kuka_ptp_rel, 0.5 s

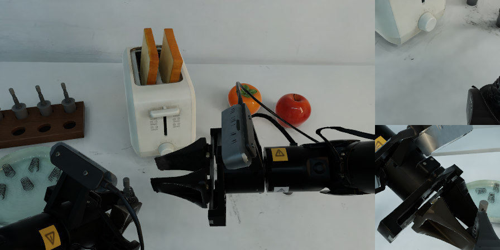R joints 26 103 -52 -71 -63 38, 279 51 180, 8 98 -17, 100 -9 -1, 29. L joints -34 71 -23 -1 -12 0, 271 107 119, 68 -48 -56, -58 -81 -1, 26. Camera 19 29 507, 73 -2 -68, -1 -100 2

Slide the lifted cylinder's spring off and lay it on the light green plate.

R: PTP_REL {A1 0.00, A2 0.07, A3 0.01, A4 0.01, A5 -0.03, A6 -0.09}
R: GRIP(30.1)
L: PTP_REL {A1 0.13, A2 0.13, A3 0.04, A4 0.62, A5 -0.50, A6 -0.54}
L: GRIP(0.0)
